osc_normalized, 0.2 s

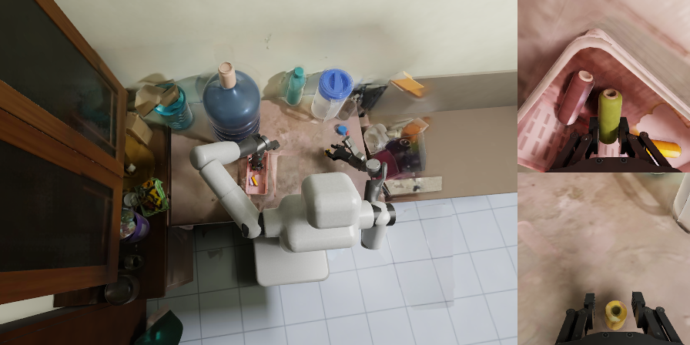R 396 -204 92, 64 54 -55, 64 -77 0, 38. L 346 195 30, -7 10 -99, -83 -55 0, 18. Camera -104 215 1419, 29 -3 -96, -8 -100 0

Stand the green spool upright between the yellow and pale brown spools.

[0.003, -0.007, 0.021, 0.000, 0.000, 0.000, -0.06, 0.007, -0.001, 0.007, 0.000, 0.000, 0.000, 0.76]
